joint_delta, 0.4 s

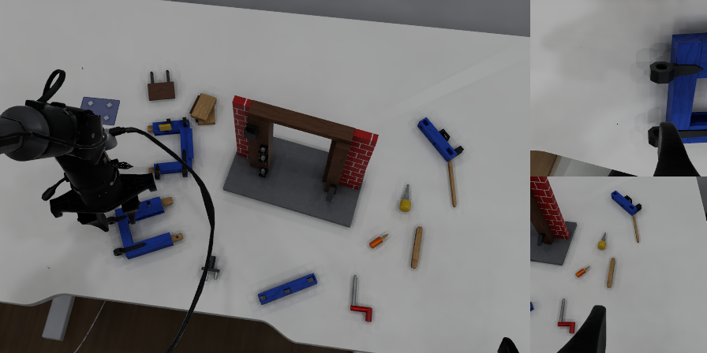R joints 7 1 -27 -1 68 8, 99 -297 301, 78 6 -62, 2 -100 -7, 100. L joints -10 111 -49 -5 39 -31, 258 241 65, -15 -7 -99, 41 -91 0, 34. Camera 5 -17 886, 39 5 -92, 13 -99 0

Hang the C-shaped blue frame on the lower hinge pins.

L505521507494476496501
